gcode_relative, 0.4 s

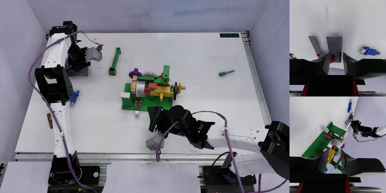R 225 -5 129, 40 76 -50, 11 51 86, 39. L 506 353 64, 9 -15 -98, -99 -10 -7, 40. Camera -155 3 955, 48 2 -88, 0 -100 -2

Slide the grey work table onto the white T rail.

T1 G91 G1 X0.0 Y0.0 Z0.0 A0.0 B0.0 C0.0 S39.6
T2 G91 G1 X-1.0 Y1.0 Z-1.1 A0.1 B-0.1 C0.0 S40.3
